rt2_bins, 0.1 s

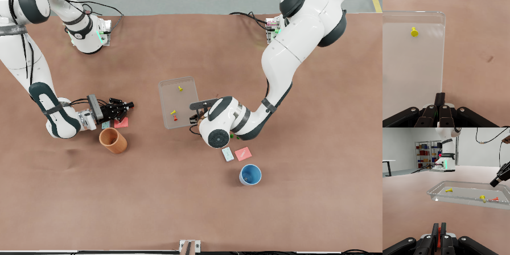R 375 -272 25, -44 87 -20, 89 46 1, 7. L 426 61 30, -60 -13 -79, -21 98 0, 2. Camera 866 32 1037, -35 -2 -94, 0 100 -2

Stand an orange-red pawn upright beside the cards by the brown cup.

0 128 128 127 128 125 128 255 128 128 128 128 128 128 255
